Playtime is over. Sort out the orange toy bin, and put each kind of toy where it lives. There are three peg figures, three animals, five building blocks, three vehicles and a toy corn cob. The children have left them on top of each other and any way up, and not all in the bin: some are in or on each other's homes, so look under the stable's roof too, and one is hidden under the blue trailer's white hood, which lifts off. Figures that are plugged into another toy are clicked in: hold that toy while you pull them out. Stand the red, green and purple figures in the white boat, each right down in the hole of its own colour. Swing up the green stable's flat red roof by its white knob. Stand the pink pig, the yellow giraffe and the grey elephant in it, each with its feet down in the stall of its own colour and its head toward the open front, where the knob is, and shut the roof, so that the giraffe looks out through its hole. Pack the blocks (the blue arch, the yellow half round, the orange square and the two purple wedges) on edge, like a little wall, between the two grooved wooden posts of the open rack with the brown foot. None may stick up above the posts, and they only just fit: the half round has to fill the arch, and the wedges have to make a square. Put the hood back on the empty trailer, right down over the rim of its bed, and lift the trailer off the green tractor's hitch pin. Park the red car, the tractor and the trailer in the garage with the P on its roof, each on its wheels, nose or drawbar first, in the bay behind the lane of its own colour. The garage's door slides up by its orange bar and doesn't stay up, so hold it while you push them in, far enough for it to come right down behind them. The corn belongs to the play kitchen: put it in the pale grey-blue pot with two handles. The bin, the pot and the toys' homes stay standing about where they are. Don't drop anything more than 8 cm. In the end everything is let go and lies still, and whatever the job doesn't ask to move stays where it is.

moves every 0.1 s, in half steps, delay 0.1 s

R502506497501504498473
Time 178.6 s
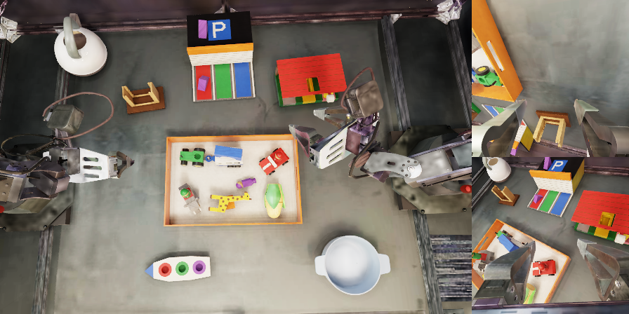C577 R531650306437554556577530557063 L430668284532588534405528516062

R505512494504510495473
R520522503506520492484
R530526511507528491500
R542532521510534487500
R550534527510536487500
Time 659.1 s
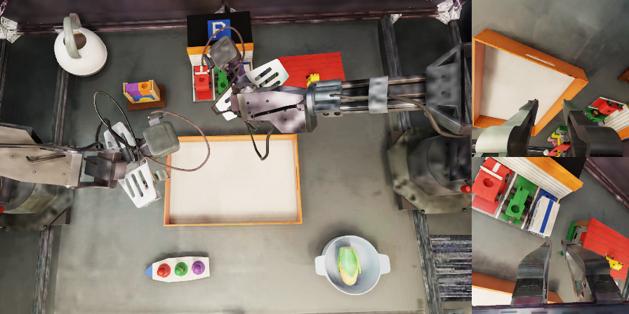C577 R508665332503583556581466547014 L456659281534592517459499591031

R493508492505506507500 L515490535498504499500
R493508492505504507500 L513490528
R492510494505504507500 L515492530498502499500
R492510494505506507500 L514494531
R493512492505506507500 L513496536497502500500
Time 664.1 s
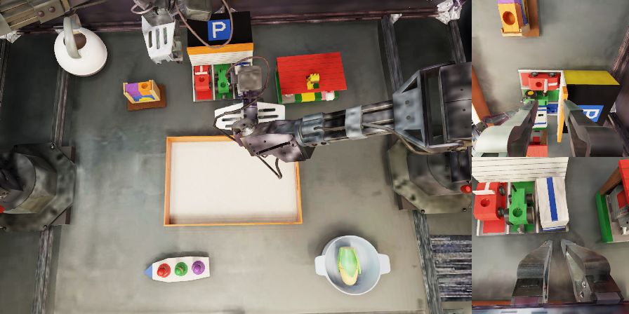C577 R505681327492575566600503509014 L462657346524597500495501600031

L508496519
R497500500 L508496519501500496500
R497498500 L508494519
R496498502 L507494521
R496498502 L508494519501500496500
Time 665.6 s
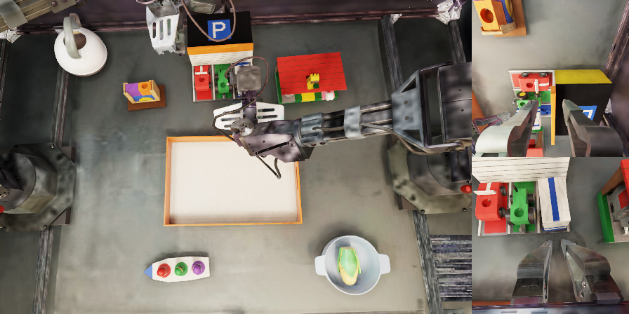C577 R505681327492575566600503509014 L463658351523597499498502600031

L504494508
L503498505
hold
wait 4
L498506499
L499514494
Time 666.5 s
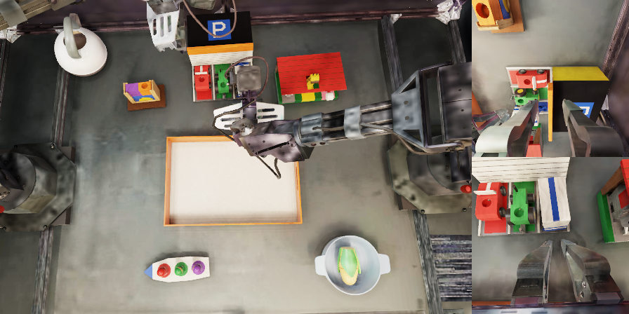C577 R505681327492575566600503509014 L464657352524597499498501600031

L499520494
L499526492
L497530490
L497528490
L499526489
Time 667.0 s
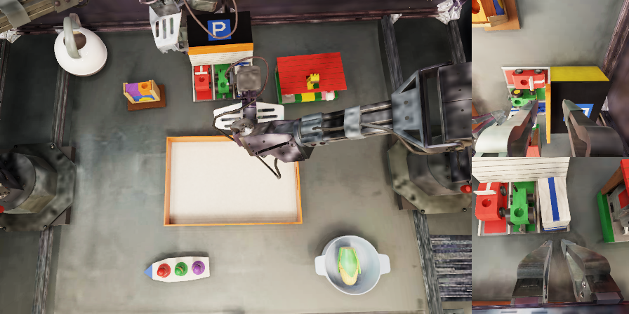C577 R505681327492575566600503509014 L465660353526597501497500600031

L499522489
L499522489
L500520487
L500522487
L500520487
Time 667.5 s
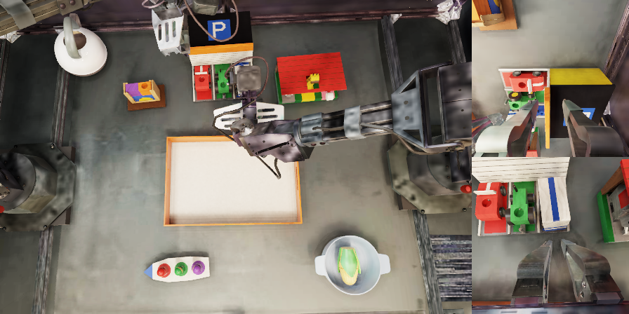C577 R505681327492575566600503509014 L465663353526597501497500600031

L500520487
L500520487
L500520487
L501520486
L501518486
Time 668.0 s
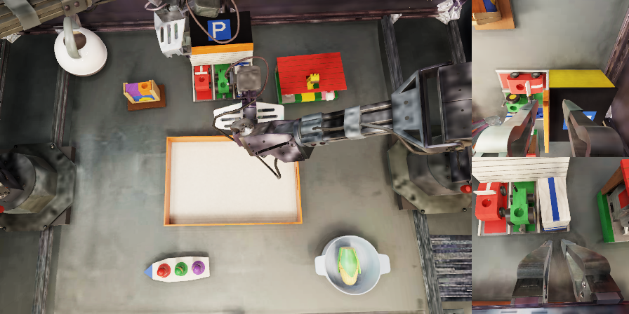C577 R505681327492575566600503509014 L465665354526597501496500600031

L502516488
L503516490
L504516488
L504510488
L504506488
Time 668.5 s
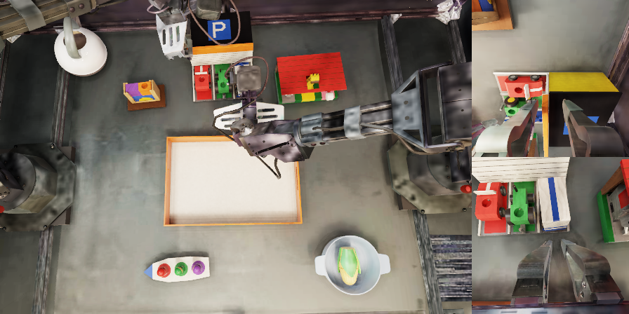C577 R505681327492575566600503509014 L466667354525597500496501600031

L504504488
L503504487
L503504487
L503504490
L502504491498502499469
L499502494500500500469
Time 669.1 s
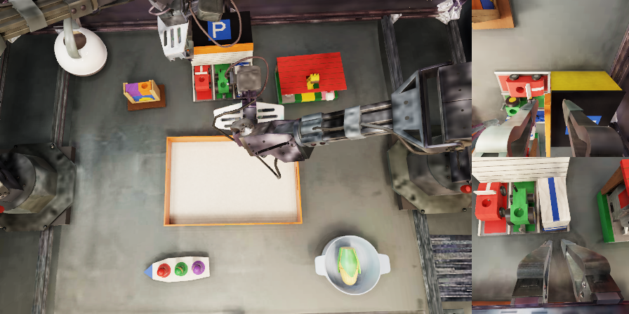C577 R505681327492575566600503509014 L466668353525597500497501600024

L497502498500500500483
L496500502500500500493
L497500500500500500493
L497500500500500500493
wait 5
L502494501
L503490502
L503478502
L503468502
L503458505
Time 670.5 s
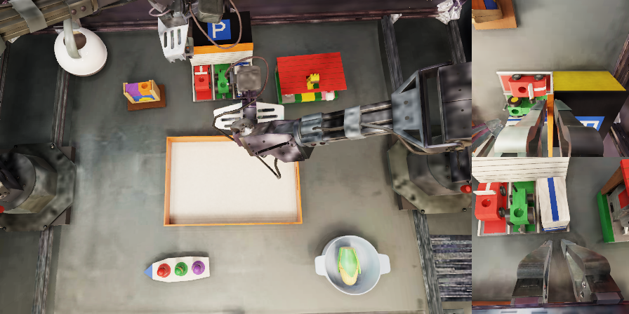C577 R505681327492575566600503509014 L466667352525597499498502600008

L503452505
L503458505
L503458505
L503454505
L503458505
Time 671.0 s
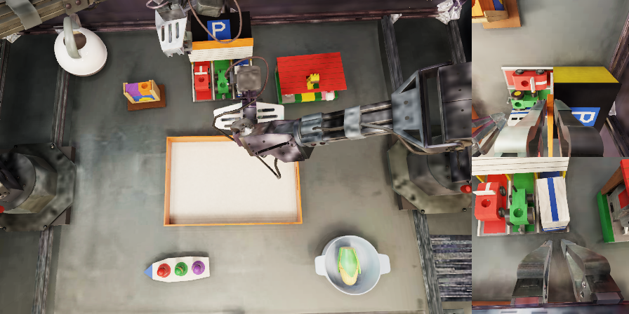C577 R505681327492575566600503509014 L466662352524597498498502600008

L503460505
L503460505
L502462504
L500468503
L500476503
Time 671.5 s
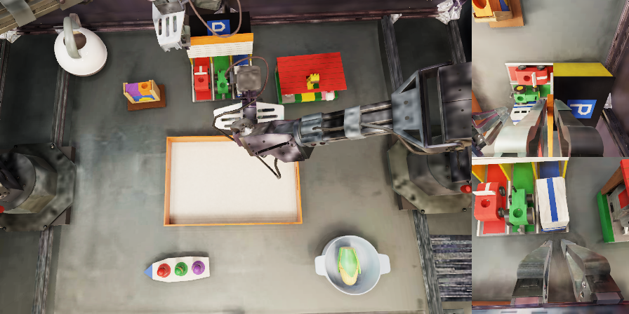C577 R505681327492575566600503509014 L466658352524597498498503600008

L502480504
L502480504
L502482504
L502480504
L503486502
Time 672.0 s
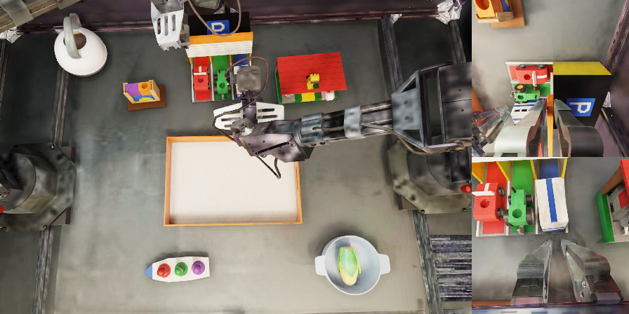C577 R505681327492575566600503509014 L466657352524597498498502600008

L505488504
L505492504
L503496502
L502496504
L502498504
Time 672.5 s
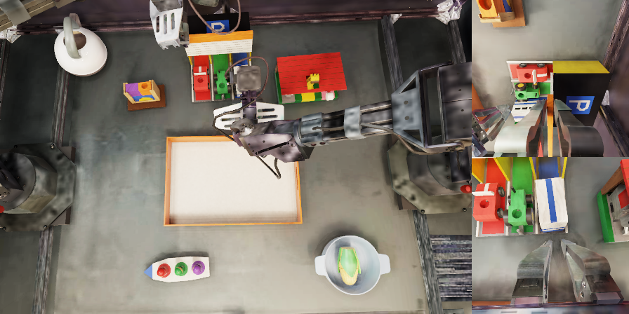C577 R504681327492575566600503509014 L466655352525597499498502600008

L503498502
L503498502
L503498502
L503498502
L503498502
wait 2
R499502502
R499504504
R498506512
R497508520
R495508535500502500500
R494506546
R492504555
R492502558
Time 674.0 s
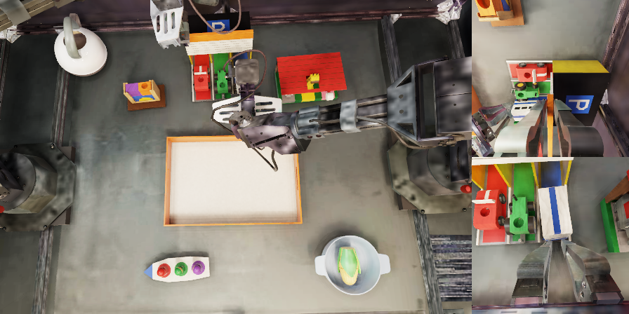C577 R503682332492575566600503509014 L466655352525597499498501600008

R494502559
R494502562
R494502562
R493502561
R495502560
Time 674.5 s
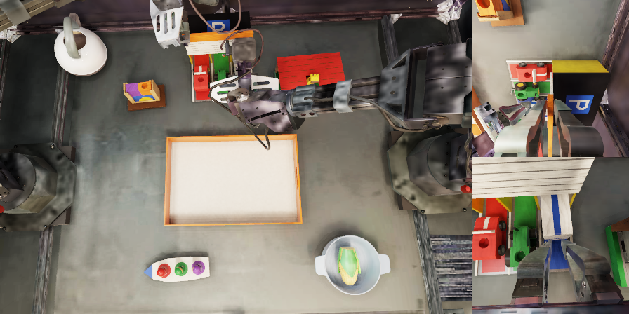C577 R502682344492575566600503509014 L466655352525597499498501600008

R495502557
R496500553
R495500547
R497500536
R497500526
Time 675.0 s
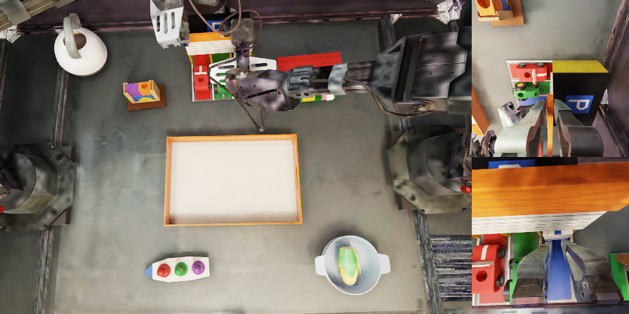C577 R501682355492575566600503508014 L466655352525597499498501600008

R499502514
R498500509
R499500504
R499500504
hold
R499500502
R500500490
R501498480
R500496464
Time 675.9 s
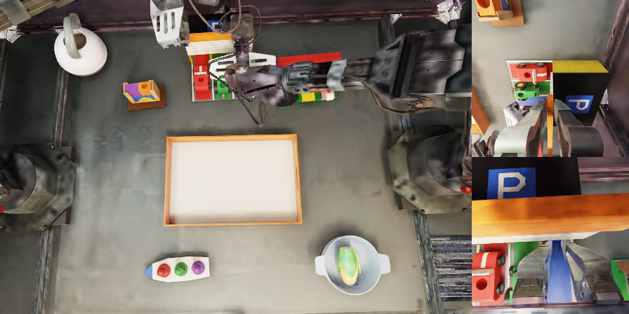C577 R501682357492575566600503508014 L466655352525597499498501600008

R500494452
R496480441503500502500
R491460437506498505500
R481436431512498504500
R473422425518500504500
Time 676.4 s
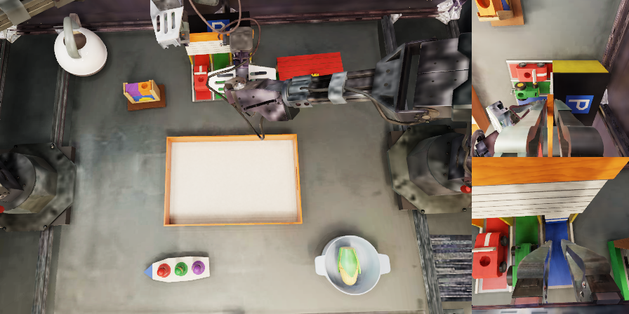C577 R501681348493574567600502508014 L466655352525597499498501600008

R468438418522500505500
R461456420522498507500
R470474438518498507500
R478502454513498503500
R485520465512500502500
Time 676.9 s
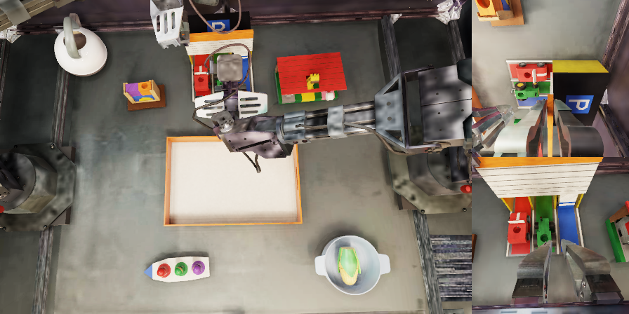C577 R495672333491564577600503509014 L466655352525597499498501600008

R486526469510500500500
R486522469509498502500
R488516473507498501500
R492512478
R492510481506500502500
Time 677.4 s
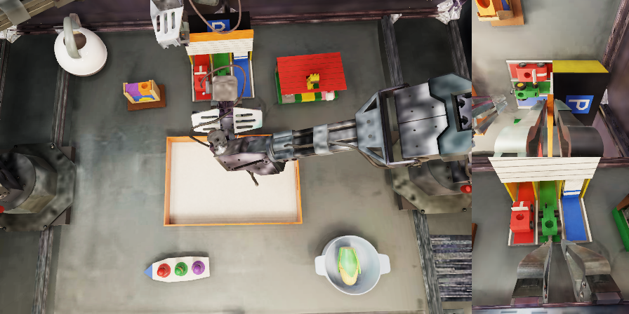C577 R493677328492559580600502509014 L466655352525597499498501600008

R491510485
R490510484
R490510484
R491508485504500501500
R493504487
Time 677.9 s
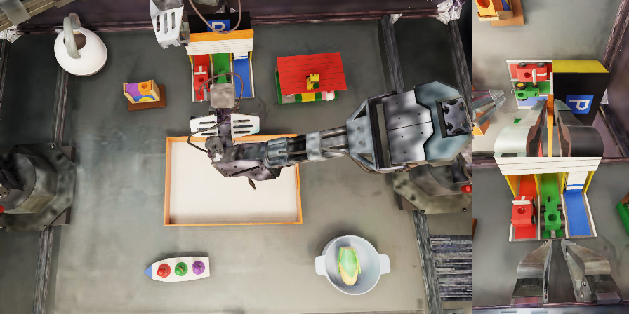C577 R491680327492558581600502508014 L466655352525597499498501600008

R496500489
R496498492
R496498492
R496498492
R499498492
R498498493
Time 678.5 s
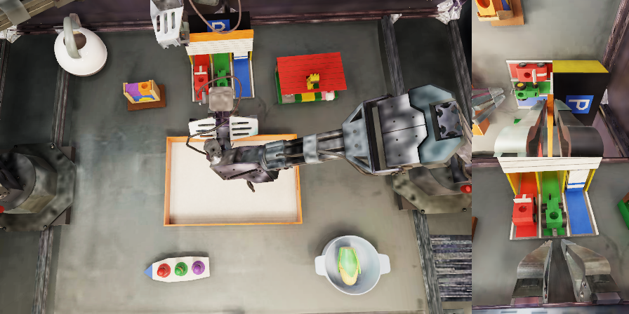C577 R491680326492557582600502508014 L466655352525597499498501600008

R499498494
hold
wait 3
R502502501
R502504504
R503506515
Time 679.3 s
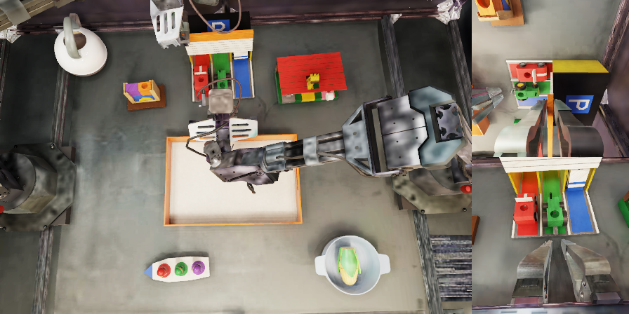C577 R490680326491556582600503509014 L466655352525597499498502600008

R503510522502498501500
R503510535
R504510547503502500500
R504510557504504498500
R501508560504504498500
